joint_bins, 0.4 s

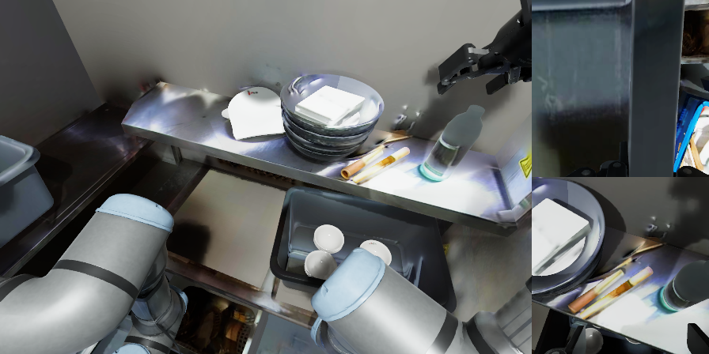R joints 45 -101 42 -52 -69 -43, 374 -356 733, 50 0 -87, 2 -100 1, 87. L joints -10 -82 -84 -96 89 101, 217 732 436, 5 13 -99, -36 -92 -14, 10. Camera -91 1 974, 69 0 -72, 2 -100 2

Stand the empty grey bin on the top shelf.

128 128 128 128 128 128 253 128 128 123 133 128 128 0
